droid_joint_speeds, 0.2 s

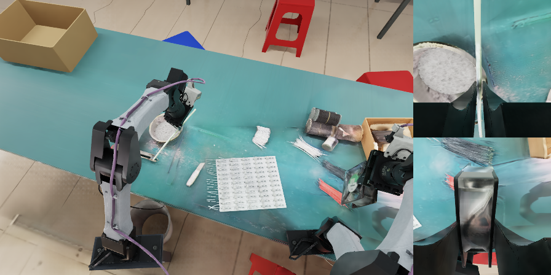R joints -44 56 56 -66 -9 -19, 146 -426 160, 40 -16 -90, -39 -92 -1, 40. L joints -21 123 103 -54 4 15, 422 150 67, 24 -17 -96, -59 -81 0, 7. Camera -48 47 815, 49 0 -87, -3 -100 -2

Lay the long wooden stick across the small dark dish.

[1.39, 0.15, 0.18, -0.02, 0.22, 0.52, 1.00, 0.36, 0.17, 0.20, -0.03, 0.11, 0.28, 1.00]
